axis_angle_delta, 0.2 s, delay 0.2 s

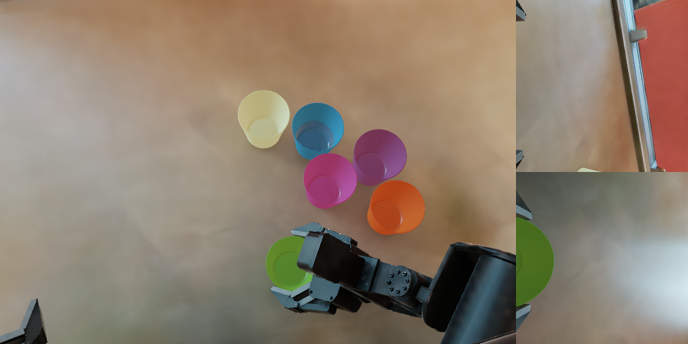R 231 -10 75, 40 59 -71, 83 -56 0, 78. L 260 332 248, 79 -20 -58, -28 -96 -4, 107. Camera 158 53 869, 26 -6 -96, -24 -97 0

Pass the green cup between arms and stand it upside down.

right position: 0.1 0.0 1.6; rotation: 0.63 0.31 -0.71 0.3; gripper: 6.9
left position: 0.7 -1.3 0.2; rotation: -0.71 -0.70 -0.02 0.3; gripper: 10.6
